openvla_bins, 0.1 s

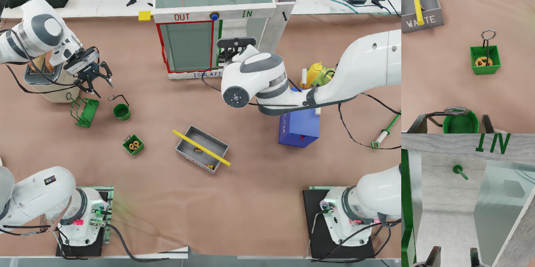R 140 -315 900, 13 -62 77, 99 0 -17, 30. L -383 -170 956, 41 67 62, -73 65 -22, 55. Camera 1037, -1 -33 -94

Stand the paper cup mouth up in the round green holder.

136 125 126 125 133 129 91 129 130 129 128 128 128 168
